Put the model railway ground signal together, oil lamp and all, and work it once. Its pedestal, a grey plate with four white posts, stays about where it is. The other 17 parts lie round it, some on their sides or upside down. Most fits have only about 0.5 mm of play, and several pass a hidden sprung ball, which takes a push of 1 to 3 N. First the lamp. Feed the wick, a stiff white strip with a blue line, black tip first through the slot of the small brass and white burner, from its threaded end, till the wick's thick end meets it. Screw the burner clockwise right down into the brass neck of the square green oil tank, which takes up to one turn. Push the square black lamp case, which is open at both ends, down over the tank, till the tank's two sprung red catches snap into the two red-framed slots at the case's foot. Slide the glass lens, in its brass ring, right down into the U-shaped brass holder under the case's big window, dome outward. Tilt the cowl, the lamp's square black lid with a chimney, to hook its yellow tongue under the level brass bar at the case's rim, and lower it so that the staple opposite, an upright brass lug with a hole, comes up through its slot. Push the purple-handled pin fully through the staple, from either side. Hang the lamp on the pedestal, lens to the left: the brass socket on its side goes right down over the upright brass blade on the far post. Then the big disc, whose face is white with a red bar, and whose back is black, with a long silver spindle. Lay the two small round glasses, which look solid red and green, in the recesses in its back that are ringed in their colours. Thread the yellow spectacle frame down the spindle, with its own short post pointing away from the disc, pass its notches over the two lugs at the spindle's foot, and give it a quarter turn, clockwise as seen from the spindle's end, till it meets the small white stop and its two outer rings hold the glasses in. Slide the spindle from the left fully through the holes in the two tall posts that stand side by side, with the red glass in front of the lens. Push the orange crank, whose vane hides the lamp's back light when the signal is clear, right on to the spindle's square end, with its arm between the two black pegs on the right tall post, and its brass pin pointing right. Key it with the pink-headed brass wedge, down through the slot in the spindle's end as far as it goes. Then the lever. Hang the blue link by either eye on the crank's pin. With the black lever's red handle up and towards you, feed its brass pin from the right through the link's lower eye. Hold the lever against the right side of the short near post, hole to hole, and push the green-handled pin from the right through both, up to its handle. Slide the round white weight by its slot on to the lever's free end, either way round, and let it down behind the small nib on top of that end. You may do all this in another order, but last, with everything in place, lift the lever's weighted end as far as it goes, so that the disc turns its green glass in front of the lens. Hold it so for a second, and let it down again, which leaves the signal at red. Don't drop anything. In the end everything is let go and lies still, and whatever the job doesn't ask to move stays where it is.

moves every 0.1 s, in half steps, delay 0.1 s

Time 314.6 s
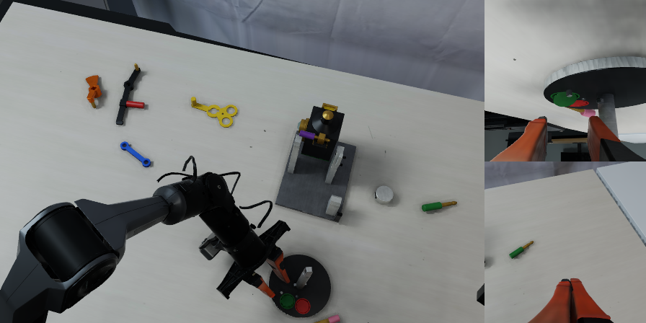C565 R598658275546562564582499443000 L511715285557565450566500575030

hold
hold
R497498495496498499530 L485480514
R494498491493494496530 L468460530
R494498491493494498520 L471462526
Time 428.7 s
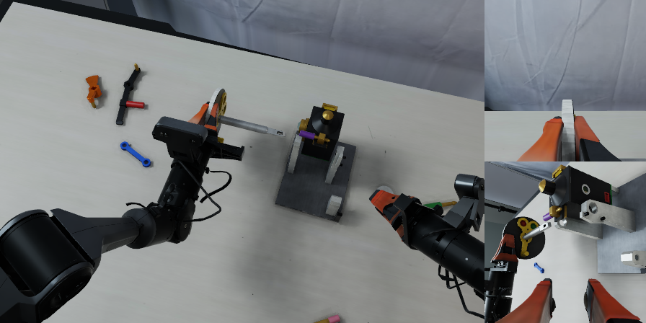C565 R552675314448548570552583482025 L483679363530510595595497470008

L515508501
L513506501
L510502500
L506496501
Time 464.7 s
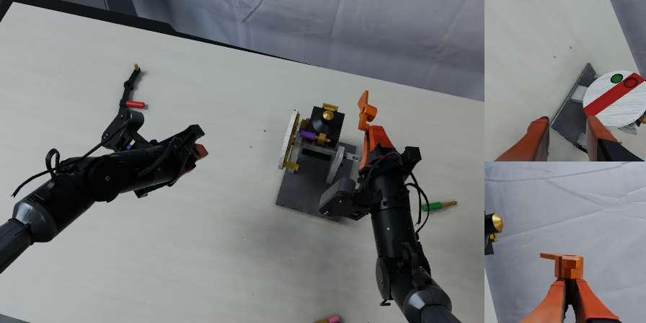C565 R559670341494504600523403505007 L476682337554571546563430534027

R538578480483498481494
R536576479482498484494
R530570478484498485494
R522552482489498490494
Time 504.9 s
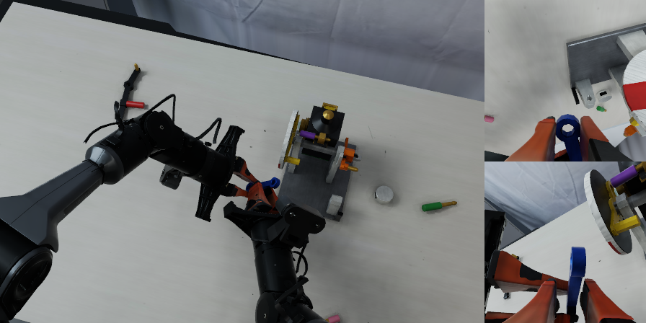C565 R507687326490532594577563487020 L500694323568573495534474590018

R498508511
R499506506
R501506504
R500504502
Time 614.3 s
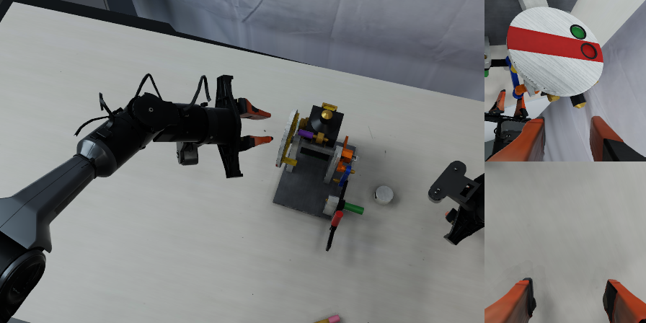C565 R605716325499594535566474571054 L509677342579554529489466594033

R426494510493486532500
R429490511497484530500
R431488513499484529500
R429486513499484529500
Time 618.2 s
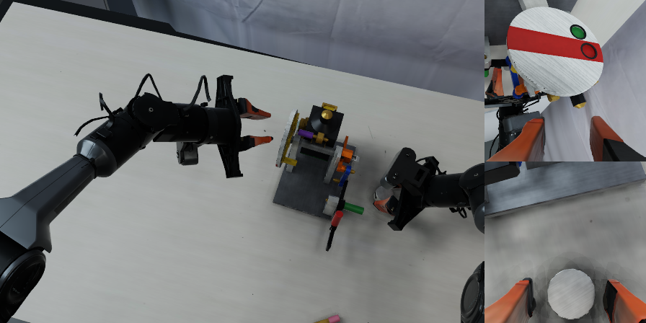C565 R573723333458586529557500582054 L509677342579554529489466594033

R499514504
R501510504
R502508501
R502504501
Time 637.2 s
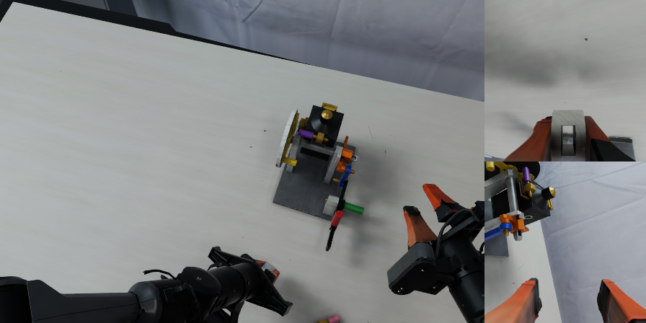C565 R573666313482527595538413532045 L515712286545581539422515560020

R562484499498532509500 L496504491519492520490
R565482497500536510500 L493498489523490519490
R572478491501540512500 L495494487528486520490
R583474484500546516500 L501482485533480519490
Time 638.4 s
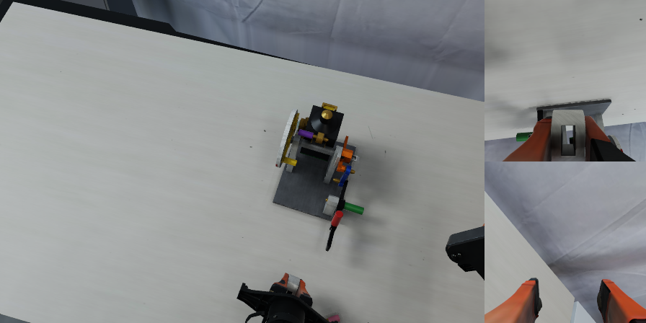C565 R602655305533526591565424498045 L531709285521567572406494533020

R528498479499520515500 L555494540506500492490
R531498474500524516500 L560498551506500492490
R534496469500528518500 L569502564506502490490
R538496462502532524500 L551498547506504492490
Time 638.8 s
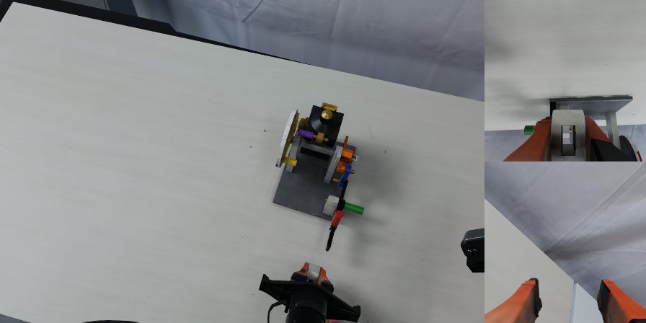C565 R605654302540527588569429490045 L538710291520566573404498528020

R537498456503534528500 L533492527507508496490
R533502451502536533500 L521488511506510499490
R529504448503536536500 L520486505506510501490
R520508448504536540500 L520486505506510501490
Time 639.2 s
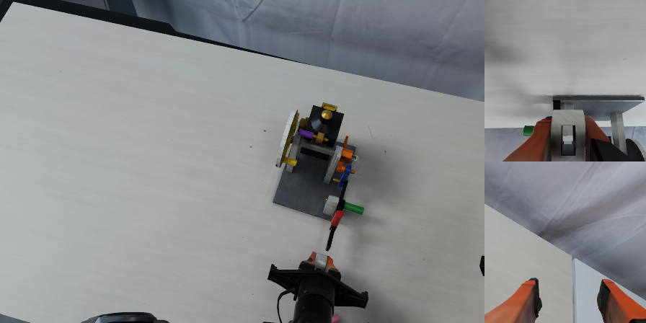C565 R610653295551532580576440476045 L540711294520565573404500527020

R514512447504534540500 L518486506506510501490
R506516447504532542500 L514490505506508501490
R498516449504530542500 L509494504504506499490
R488518451505526544500 L505498503
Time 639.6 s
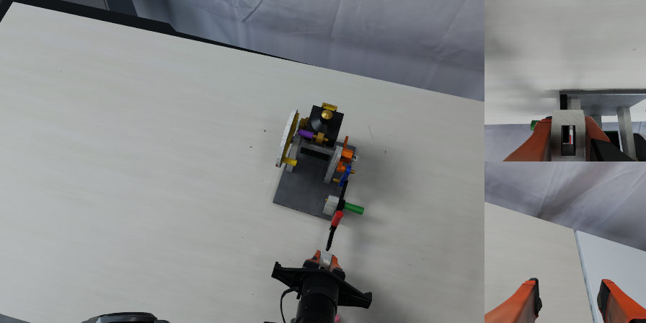C565 R610654286556543571582461458045 L543710294524563574405499531020

R482520453505524546500
R474520459503520545500
R471520464502516541500
R473516472500512533500
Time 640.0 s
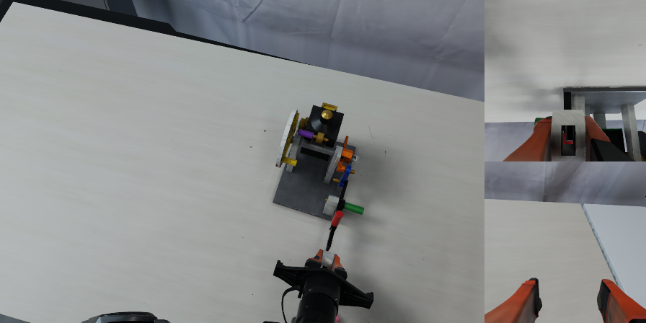C565 R605656280553553566584482448045 L543709294524563574405499532020

R476514477500510527500
R477512483499508523500
R480512486498506519500
R481510488500504516500
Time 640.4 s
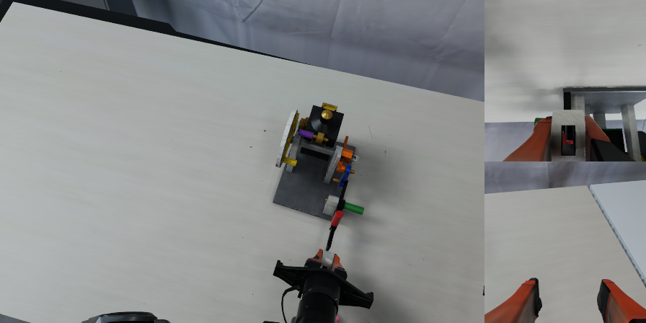C565 R602657277550558565583491444045 L543710294524563574405499532020

R481510488500504516500
R481510488500504516500
R483508490499502515500
R490506492498502509500
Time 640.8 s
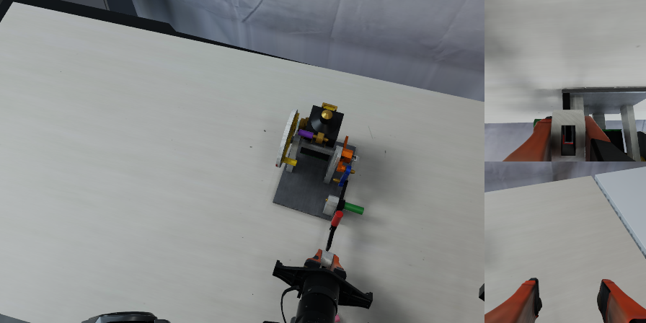C565 R599658276546561565582499443045 L543710294524563574405499532020

R495506495
R497506497
R499504496
R499504496
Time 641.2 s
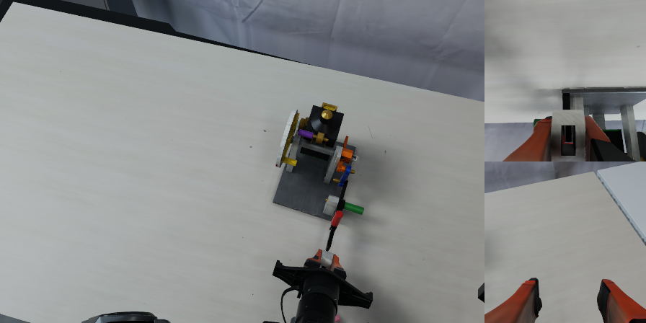C565 R599658276545561565582501442045 L543710294524563574405499532020

R499504496
R500504498
hold
hold
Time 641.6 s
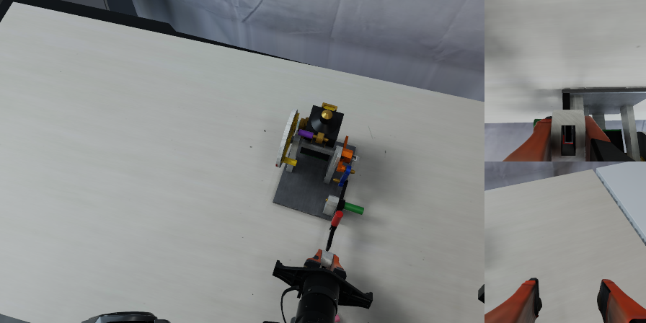C565 R599658275546562564581500442045 L543710294524563574405499532020

hold
hold
L497500497505498497490
L497500495511496493490
L500498498509496494490
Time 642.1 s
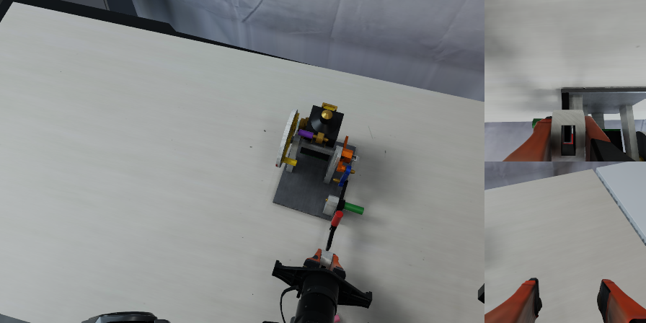C565 R599658275545562564582500442045 L542710295525561575405501531020

L503498503505498497490
L502500508
L500502508
L501502506
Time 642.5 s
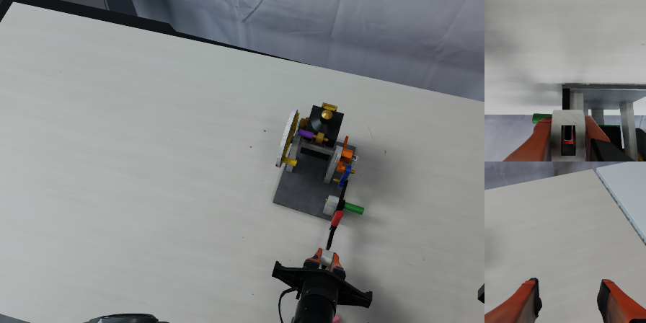C565 R599658275545562564582500442045 L543710295525560576405501531020

L501500506
L503500503
L502498501
hold
hold
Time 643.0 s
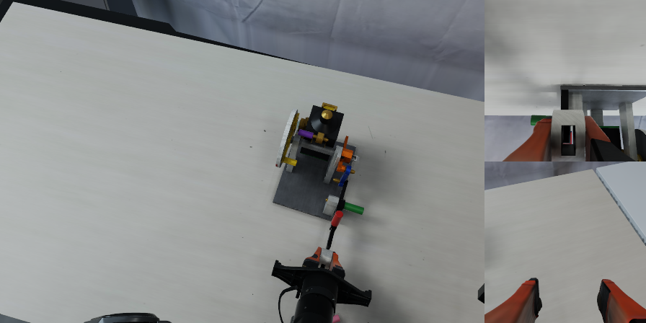C565 R599658275545562564582500442045 L543710295525560576405501530020

hold
hold
hold
hold
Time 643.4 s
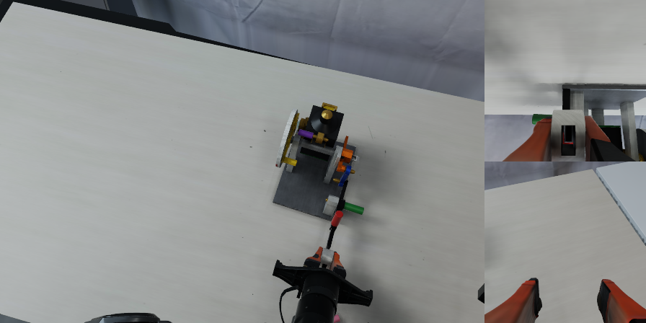C565 R599658275545562564582500442045 L543710295525560576405501531020

L502500508502500500490
L503500512501500498490
L504500516
L506500517
L508502517
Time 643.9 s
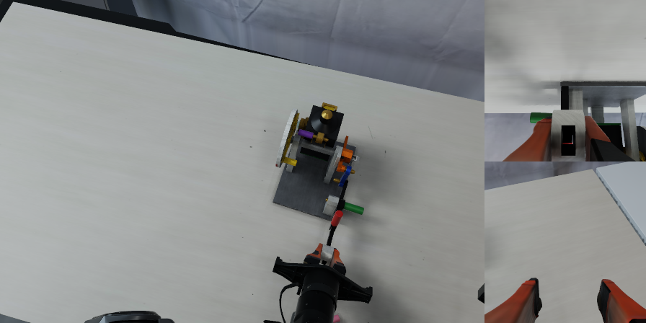C565 R599658275545562564582500442045 L543710298525558577405501530020

L508502515
L510504514
L510504514
L510502514
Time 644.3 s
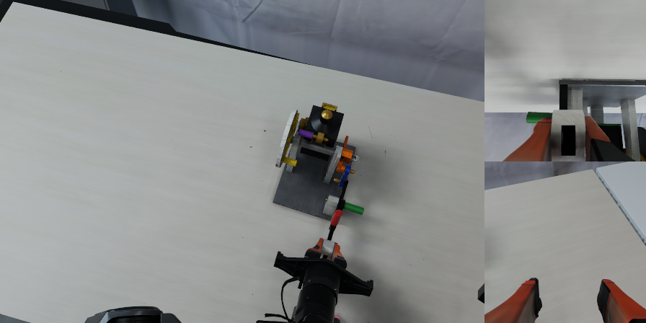C565 R599658275545562564582500442045 L544710300525559577405501530020

L508502517
L509502518
L509502518
L509502518
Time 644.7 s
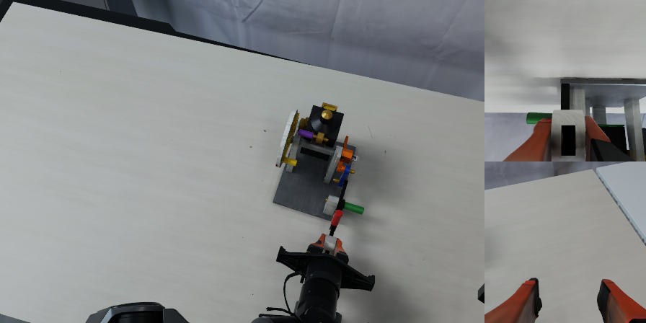C565 R599658275545562564582500442045 L545711303525559577405501530020

L507502519
L506502517
L506502517
L507500519
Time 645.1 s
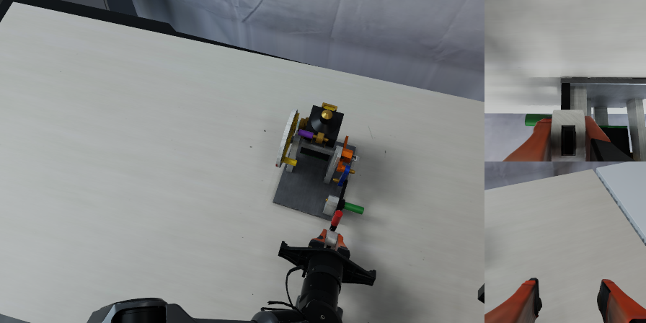C565 R599658275545562564582500442045 L546711305525559577405501531020

L506500515
L505500513501500498490
L504502507
L501502506
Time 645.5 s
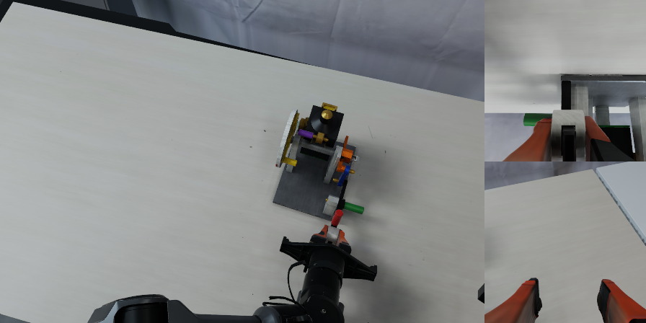C565 R599658275545562564582500442045 L547711306526558577405501531020

L501500506
L501498506
L499498506
L499500506
L499500506
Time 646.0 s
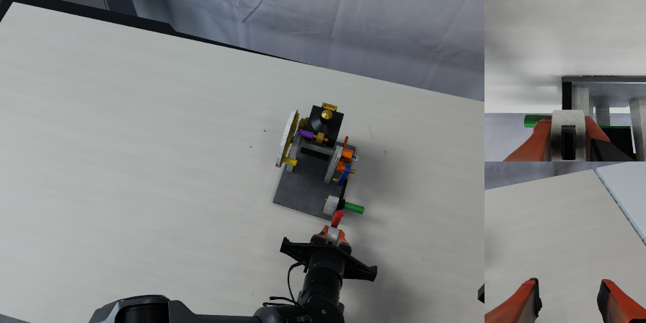C565 R599658275545562564582500442045 L547711306526558577405502531020

L499500506
L500500500
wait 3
L500506498498500500508
L499510494495500503500
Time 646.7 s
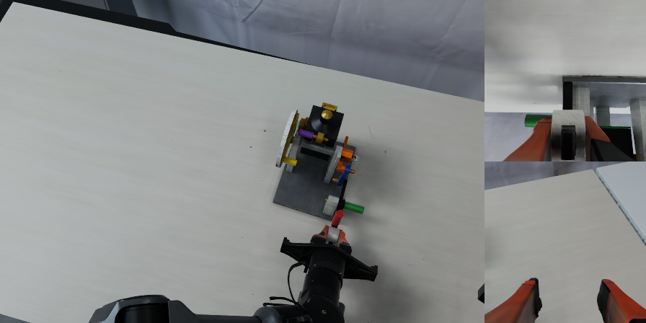C565 R599658275545562564582500442045 L547711306526558577405502531020

L498516490493500504500
L498516490493500504500
L498516492493500504500
L498518492
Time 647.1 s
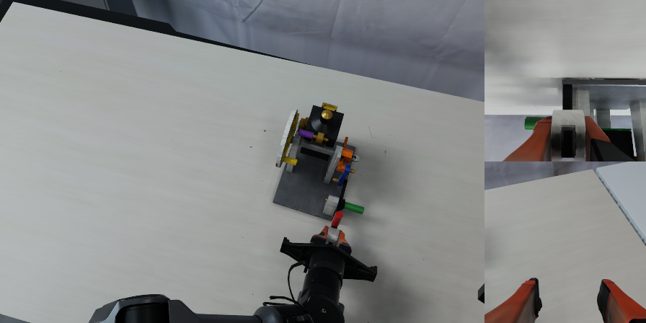C565 R599658275545562564582500442045 L547712306526559576405501531020

L498520492
L498522492
L498522492
L498524492
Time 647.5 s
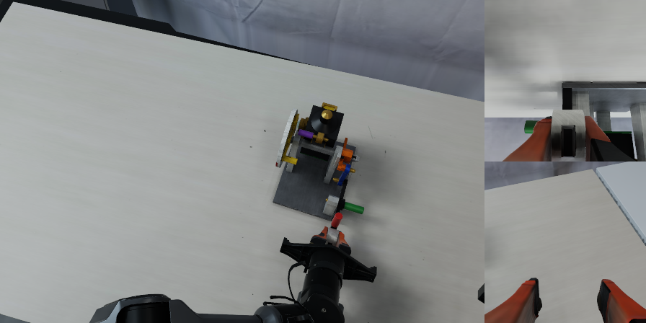C565 R599658275545562564582500442045 L547713306525560576405501531020

L498524492
L499522494
L497516495
L496514493
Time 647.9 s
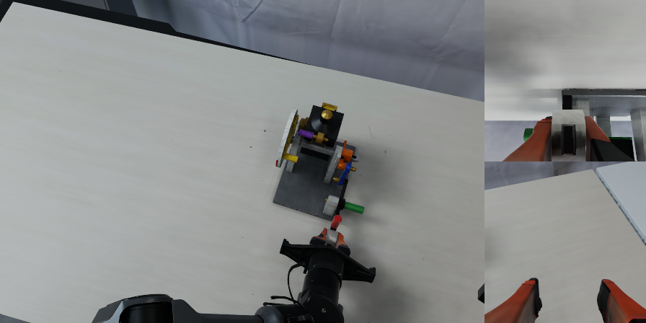C565 R599658275545562564582500442045 L547715306525560576405501531020

L496516493
L496516493
L496514493
L497514495
L497514495
L497512495
L497512495
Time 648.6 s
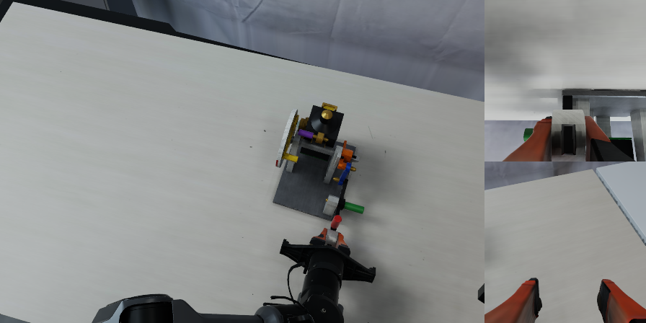C565 R599658275545562564582500442045 L547715306525560576405502531020

L499510494
L499508496
L499508496
L499506496
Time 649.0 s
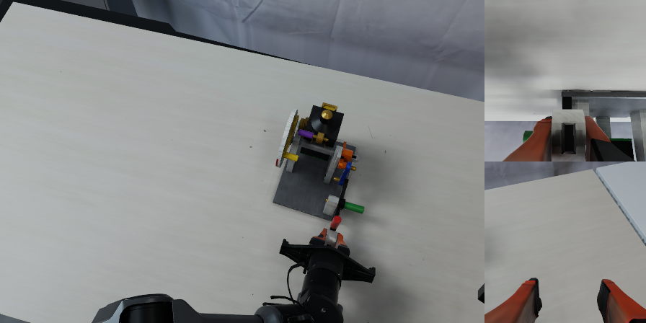C565 R599658275546562564582500442045 L547715306525561575405501531020

L499506496
L499506496
L499506496
L500504498
L500504498
L500504498
L500504498
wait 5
L500500500
hold
hold
hold
R495516505496500509487 L502498501500500500514
R489532513492502518487 L503496503500502500512
R480552517489504531493 L505486503501502498506
R473566523487506540500 L510468506505502495500
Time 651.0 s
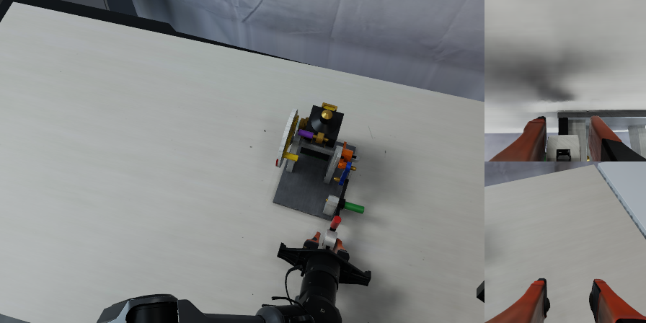C565 R597663277540568561581504441033 L545720305523564574405499531031

R466572523484508545500 L510462508504500493500
R462572522484508545500 L510462508504500493500
R459570516482510545500 L508450508504500493500
R456570515480510544500 L508442506504500493500
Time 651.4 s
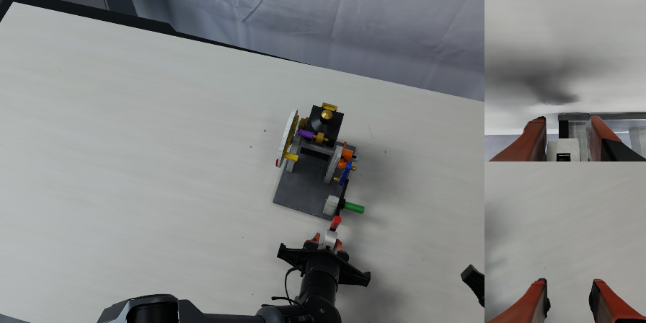C565 R592673280527581552577515437033 L546720304524563574405499531031

R453566511480510544500 L505436505504500493500
R453564509479512542500 L503436503503498495500
R450564506477512543500 L499436504503496495500
R448562504477512541500 L497434503503496497500
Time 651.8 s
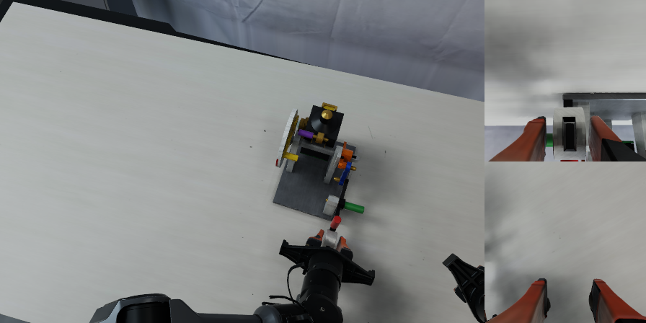C565 R584684281508592539567524430033 L546713304525563574405500532031

R445558503475514541500 L497428505503494495500
R445556501474514539500 L498424507502494493500
R442554498473514540500 L495420512499492488500
R441552494472514538500 L490416517499490486500
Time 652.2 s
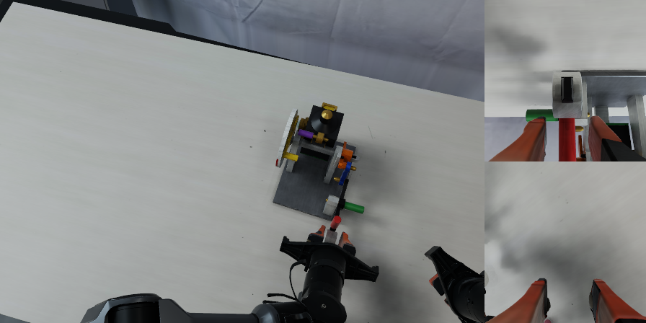C565 R575693281492596526556526421033 L546705305525563574405503530031

R440548492470516538500 L484414527498484482500
R438546490470516536500 L481416531495482479500
R438544488470516536500 L478418536494480475500
R437542486467516535500 L476420539493478471500
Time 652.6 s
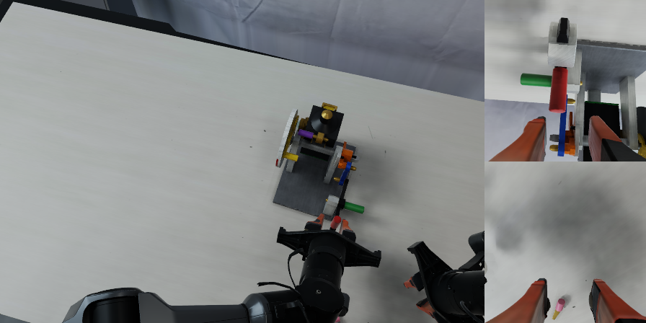C565 R567700281476596512545522413033 L544694310525563574403512522031

R437538485465516535500 L473422543492474467500
R435536485465516533500 L470424546490472465500
R434534483465516533500 L466428547489472464500
R434534481464516531500 L464428548489472462500
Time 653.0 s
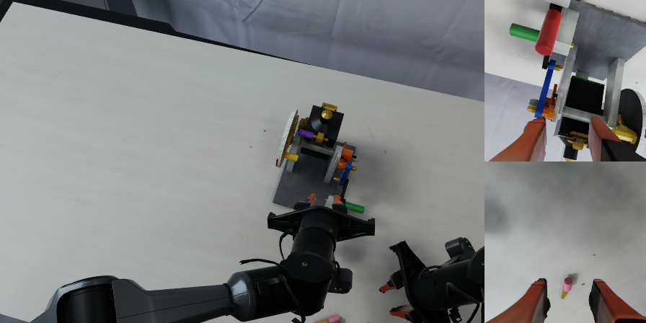C565 R558705279463593499536513408033 L540685317524563574404526508031

R431538478464516529500 L460430547489470462500
R428542474462516530500 L459436543489470462500
R446528480472512521500 L455442542489470462500
R467512483483508514500 L452446540489470462500
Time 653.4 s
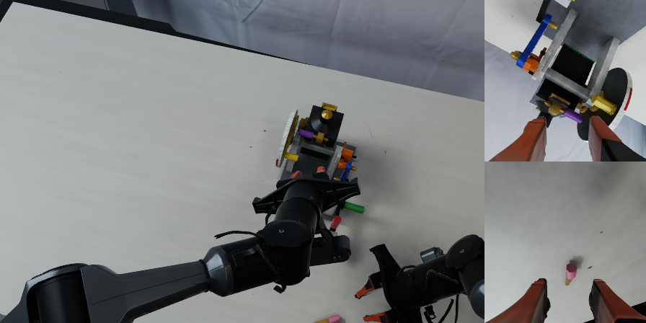C565 R549711278451586487528501404033 L534676325522564574410543490031

R482502486492504508500 L448452539489470464500
R486500485493502506500 L445456538489470464500
R486500485493502506500 L441464535487470464500
R488500484493502506500 L438468534488468466500
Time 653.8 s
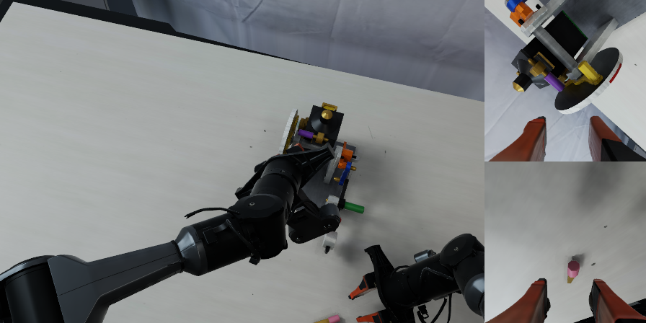C565 R548712277450585486527500404033 L523670334520565573424557470031

R489500488493502506500 L435474530488468466500
R494500491495502503500 L433480529486466468500
R497500495 L455482517492478475500
L460484514492480477500
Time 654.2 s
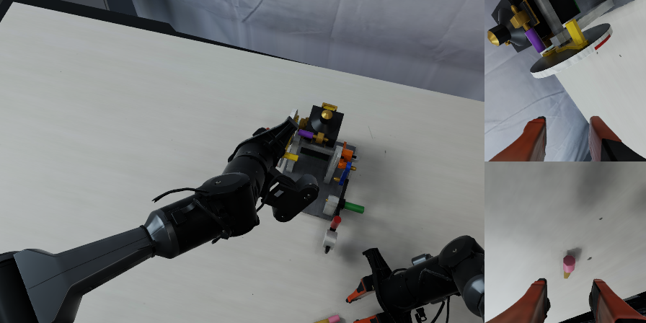C565 R547712276448584484526498404033 L514669339516568572437563455031

L462484511493480479500
L460484512492480477500
L471482509496484483500
L477482506498486484500
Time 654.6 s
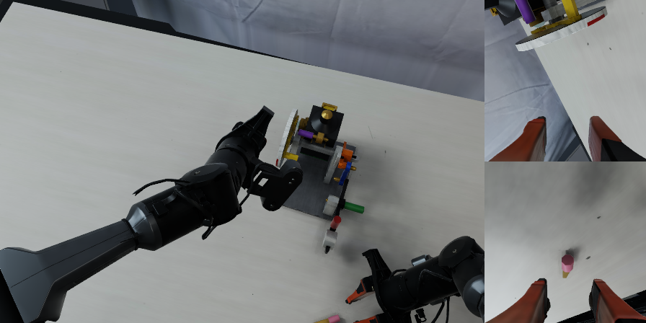C565 R547712276448584484526498404033 L507669342514570570447565445031

L481482505498488484500
L481482505499488486500
L481482507499490486500
L483482504499490486500
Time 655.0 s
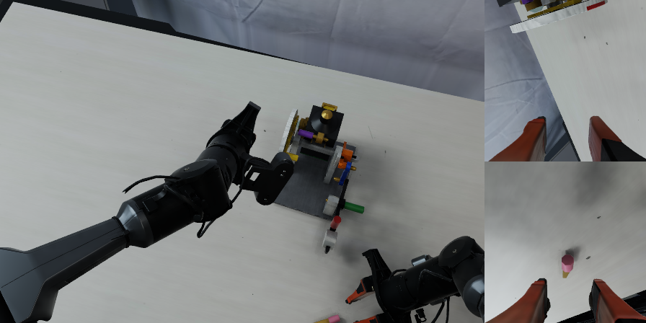C565 R547712276448584484526498404033 L504669343513571569452566442031

L483482504499490486500
L484482504499490486500
L488482503501492487500
L494482501502496491500
